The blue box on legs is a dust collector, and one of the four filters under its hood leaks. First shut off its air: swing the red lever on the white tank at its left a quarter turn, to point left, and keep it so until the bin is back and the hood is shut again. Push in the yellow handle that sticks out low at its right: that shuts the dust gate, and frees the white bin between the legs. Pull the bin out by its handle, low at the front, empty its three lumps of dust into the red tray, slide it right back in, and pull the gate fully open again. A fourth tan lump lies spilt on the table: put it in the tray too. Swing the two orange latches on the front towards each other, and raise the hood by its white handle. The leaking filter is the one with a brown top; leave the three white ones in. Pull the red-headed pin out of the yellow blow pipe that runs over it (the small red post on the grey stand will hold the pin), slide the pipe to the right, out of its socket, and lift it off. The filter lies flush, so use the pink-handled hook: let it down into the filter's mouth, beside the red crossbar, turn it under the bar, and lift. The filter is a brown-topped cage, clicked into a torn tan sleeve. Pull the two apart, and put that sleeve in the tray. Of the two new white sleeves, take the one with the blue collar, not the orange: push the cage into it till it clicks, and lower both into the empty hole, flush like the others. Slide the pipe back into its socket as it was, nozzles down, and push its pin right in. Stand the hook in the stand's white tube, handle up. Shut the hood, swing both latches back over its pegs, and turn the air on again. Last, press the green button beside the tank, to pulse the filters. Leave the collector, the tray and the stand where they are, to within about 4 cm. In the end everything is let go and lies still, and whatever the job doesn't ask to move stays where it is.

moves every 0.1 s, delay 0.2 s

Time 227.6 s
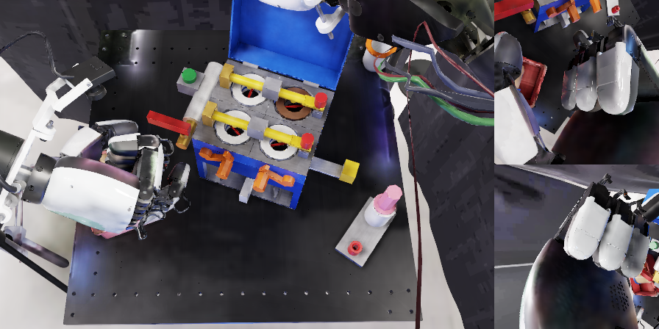C567 R521605359517587546594500466041 L476634313537572560580509441061

R501508504 L489503498504503499500
R501508503 L489503499503502499500
R501506502 L492501500503502499500
R501505502 L493501500502502499500
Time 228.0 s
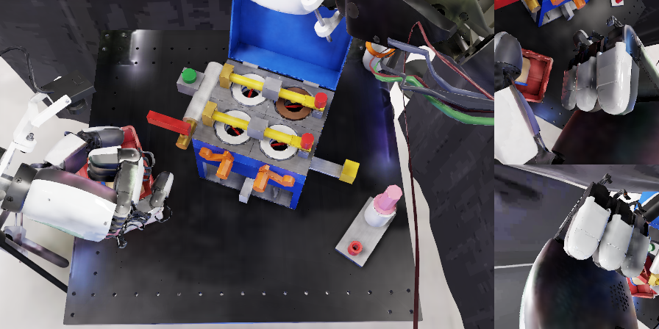C567 R521608360517587546594500466041 L472636311541568561577511437061

R501505502 L494500501502502499500
R501505503 L494501501502501499500
R501505502 L495500501503501498500
R500503501 L497499501
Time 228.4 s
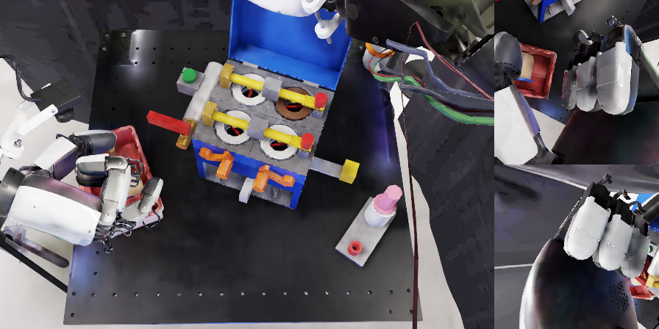C567 R521609361517587546594500466041 L469637310543566561574513434061

L499498502
L501497503
L501497503
L501497503
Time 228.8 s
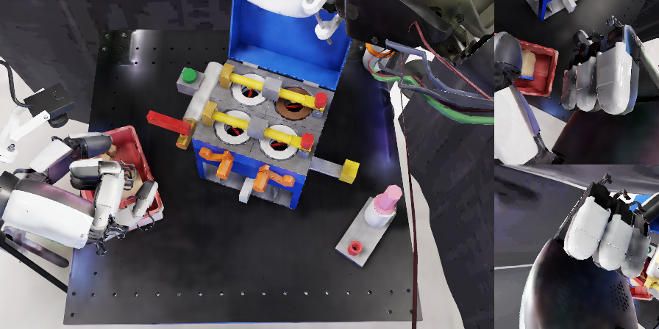C567 R521610361517587546594500466041 L468638310545565561573513433061

L501497503
L501498502
L501498501
hold
hold
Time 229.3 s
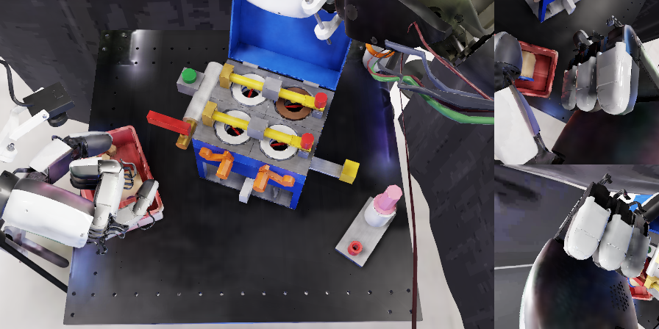C567 R521610361517587546594500466041 L468637310545565562573513433061

hold
R500500500500500500460
R500500500500500500460
R500500500500500500470
R500500500500500500491
R500500500500500500494
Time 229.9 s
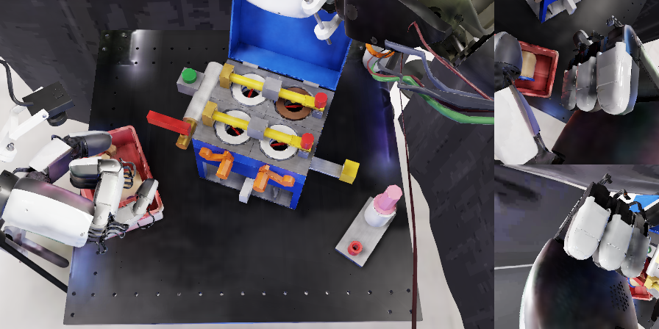C567 R521610361517587546594500466011 L468637310545565562574513433061

R500500500500500500494
R501500500500500500494
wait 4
R496495487503500500494
R491490474505500500494
R487491464505499500494
R487495461504499500494
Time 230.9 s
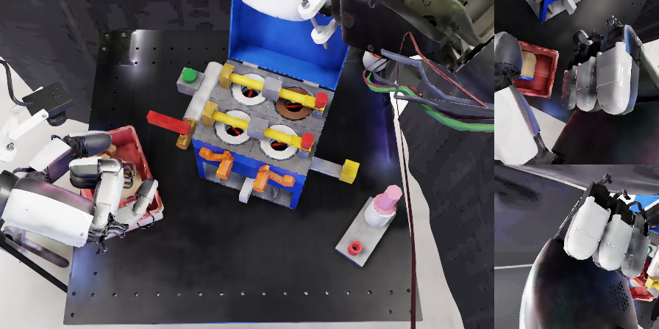C567 R520609359518586548594500465010 L468637310545565562574513434061

R488498463504499500494
R487502463504499500494
R487506462504499500494
R487507464504498500494
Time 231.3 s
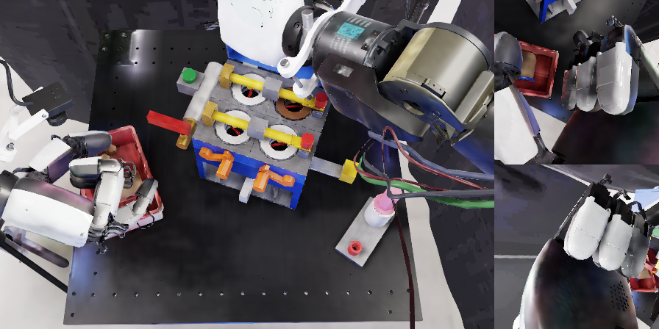C567 R516608346518583553594502465009 L468637310545565562574513434061

R487512464504498499494
R487517465504499499495
R487517466505498499495
R487521467504497499495
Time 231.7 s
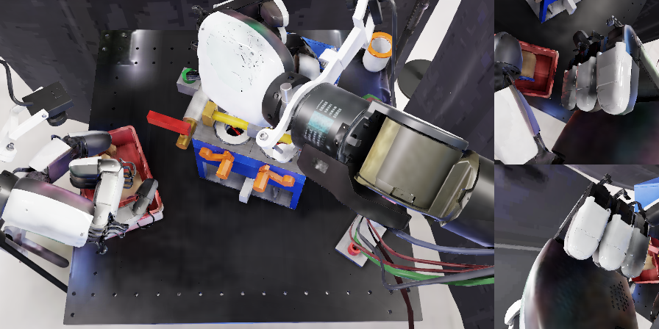C567 R511611334518580558594504465009 L468637310545565562574513434061

R487526468504498499495
R487527470503498499495
R488531472503498499495
R490533475502498499495
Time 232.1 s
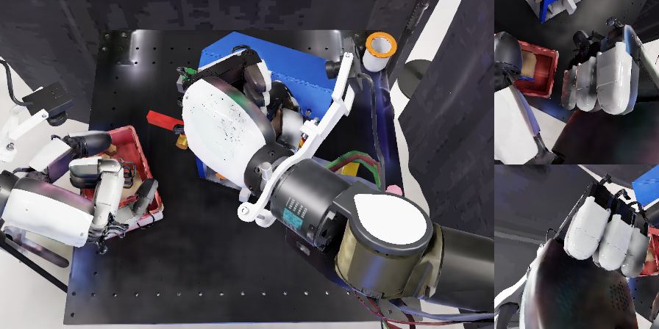C567 R508618324518575563594506466009 L468637310545565562574513434061

R491532478502498499495
R494530484
R495527488499499500495
R496524491
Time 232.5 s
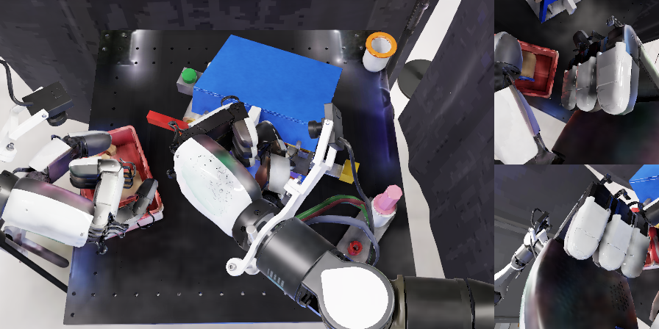C567 R505627317518570569594507467009 L468637310545565562574513434061

R497518493498499500495
R497515494
R498514495
R498514496499500501495
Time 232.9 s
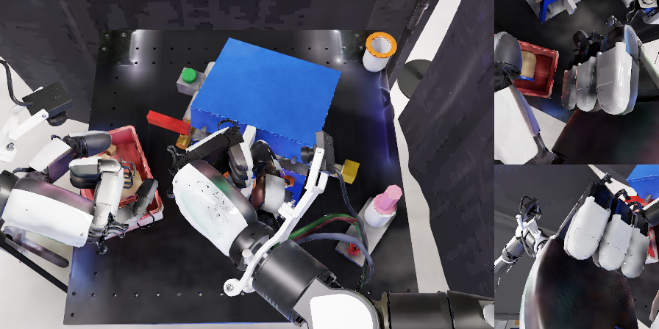C567 R504633314518569570595507468009 L468637310545565562574513434061

R498513496
R498512497
R498511497
R498510497499500500495
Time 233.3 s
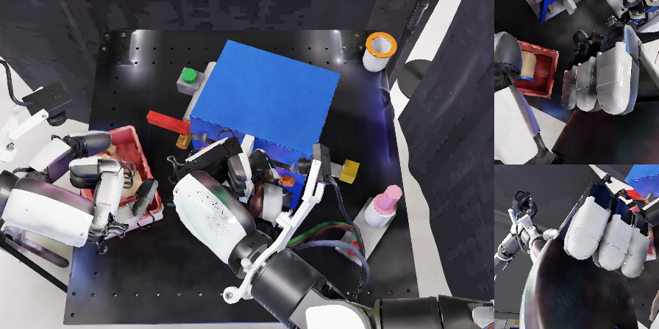C567 R504637313518569570595508468009 L468637310545565562574513434061

R499507498
R499504498
R499502499
R499502499
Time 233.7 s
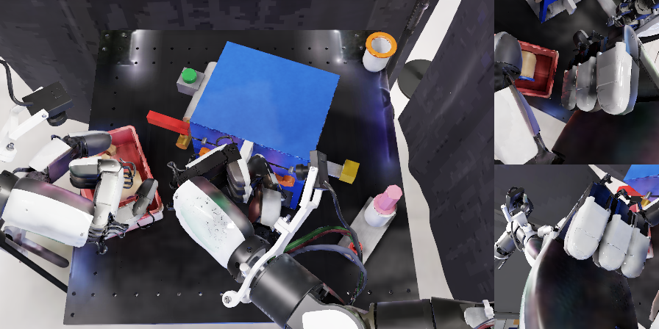C567 R504639313518569570595507468009 L468637310545565562574513434061

R499502499
R499502499
R499502499
R499502499
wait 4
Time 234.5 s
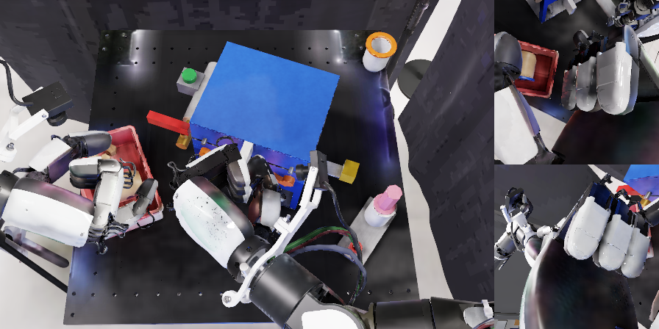C567 R504640313518570570594508468009 L468637310545565562574513434061

R499500499500499500540
R499500499500499500540
R500499500501500500540
R502498501501501500533
R501498501501500500524
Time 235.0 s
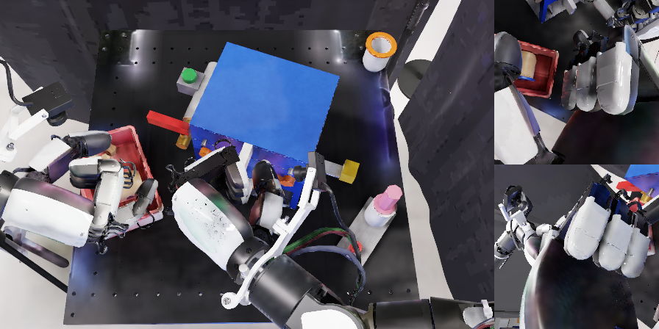C567 R503641312517571569595508469029 L468637310545565562574513434061

R501498501501500500516
R501499501501500500510
R501500501500500500507
R501500500500500500506
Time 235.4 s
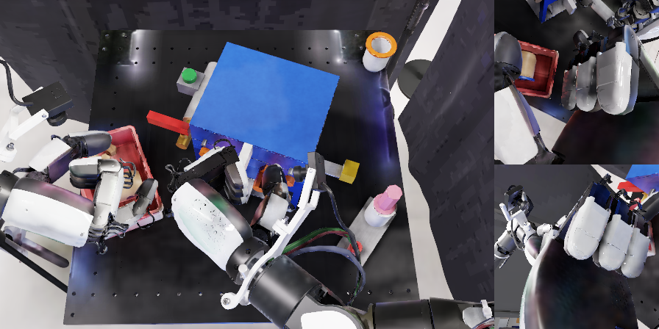C567 R503640312517570569595508469051 L468637310545565562574513434061

R500500500500500500505
R501500500500500500505
R500500500500500500505
R500500500500500500505
R498490489
R496480478
R495483481
R498498477500501500500
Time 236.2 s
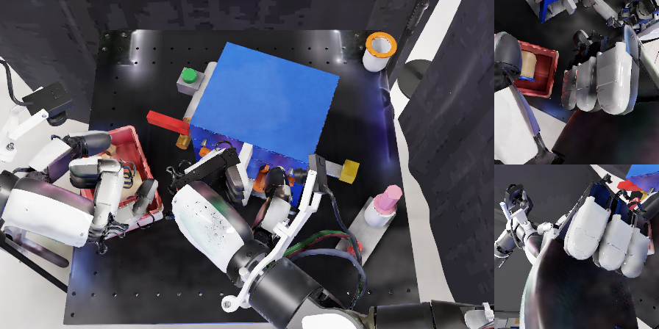C567 R503639310518570569595507469053 L468637310545565562574513434061

R503510471501502498500
R500515463501501498500
R503521470501500499500 L507508500499495499500
R513526481501501499500 L515517500498490497500
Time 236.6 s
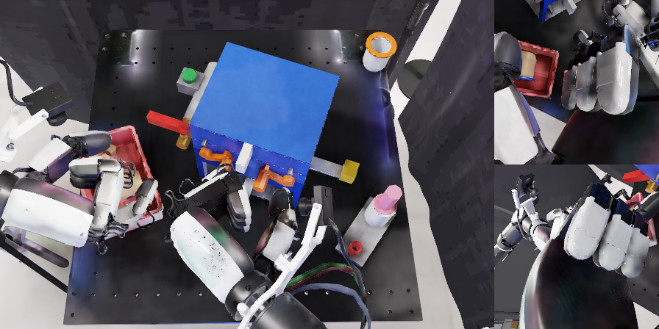C567 R504638302521568570594506466053 L468637310545565562574513434061

R519528488501502498500 L519522497496488496500
R524526501502503497500 L519523495495488496500
R525524510503503497500 L519522495496488495500
R527523515503502496500 L518523495496488495500
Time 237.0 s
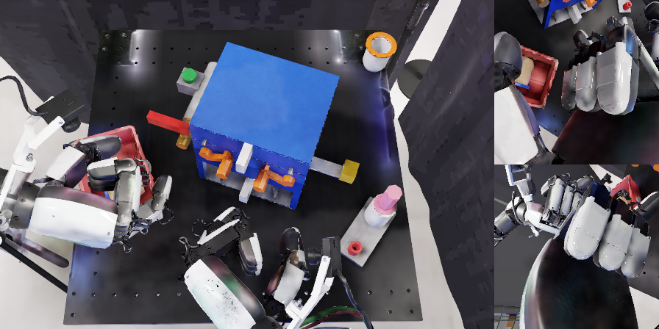C567 R509647294522567570594505465053 L472642312538563567583509444061

R524515522503501497500 L521527496494485495500
R518506527502501498500 L524531497494483494500
R507492523 L522523506495489496500
R499483516 L519516514494495498500
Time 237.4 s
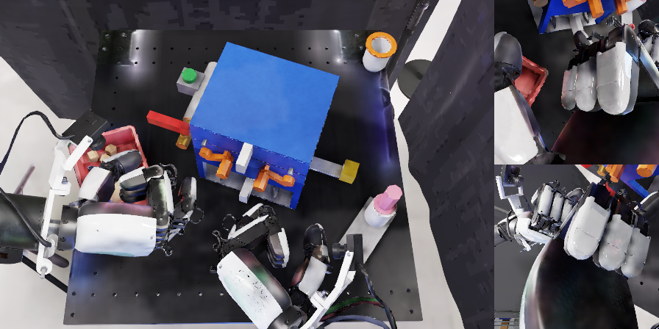C567 R517655299526566571593503463053 L478649313529562573592502461061

R497478506 L517498514
R499476501 L515486510
R504474498 L510478503
R508475496 L505474501
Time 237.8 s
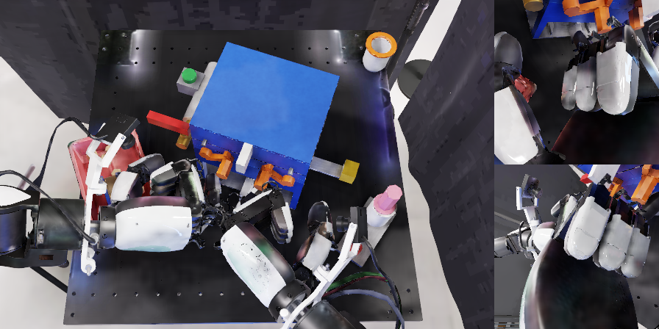C567 R518651305527565570593502462053 L484654316525566571595498468061

R500486493 L495474503
R490495490 L489473506503500499500
R497488484502502501500 L495486499
R505481478500505502500 L503498492
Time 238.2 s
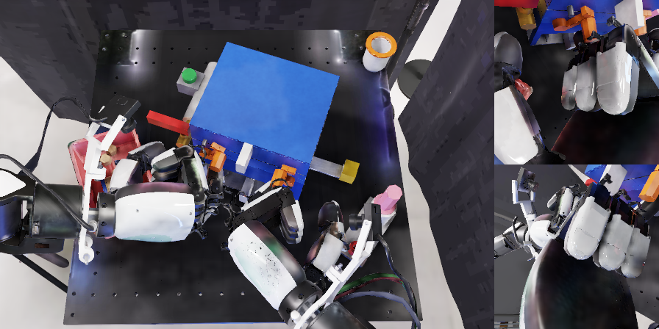C567 R520646303529566569592500461054 L484647317524567570595499469061

R520480485499509502500 L504495485
R534487496497513502500 L501490479498501498500
R540490502497514501500 L496485480
R542489503497514500500 L494485491494498499500
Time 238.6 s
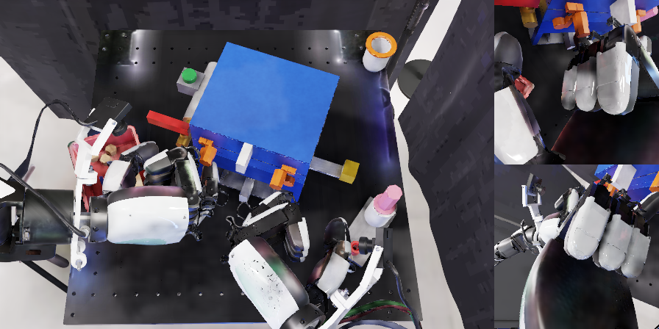C567 R523641297532567567589502455054 L484645314524565572595499469061

R541490502497514500500 L494486500490495500500
R541490502497514500500 L496485506491495500500
R525494501498508500500 L497483509490495500500
R511496501500503499500 L498482510487494500500
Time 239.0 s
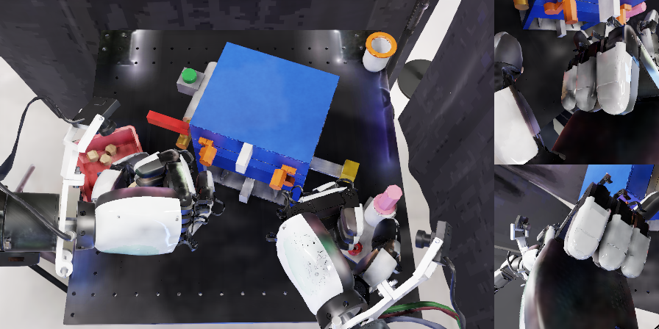C567 R538638297543571556579501439054 L482641310522574564596494473061

L498480513487494500500
L497480515487493500500
L497481514487493500500
L499481514487494500500
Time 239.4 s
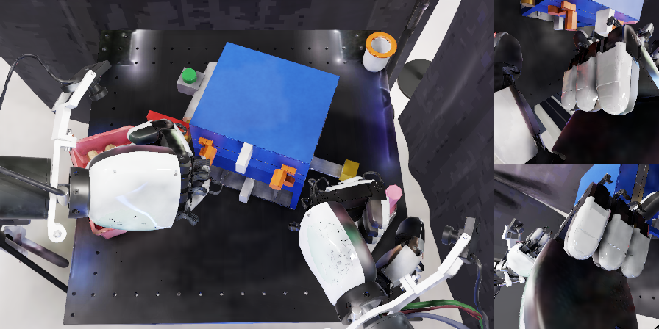C567 R543636298546571554576500435054 L480635313516587547598489486062

L498482515486494501500
L498484516485494501500
L498486516485495500500
L497488517485494500500
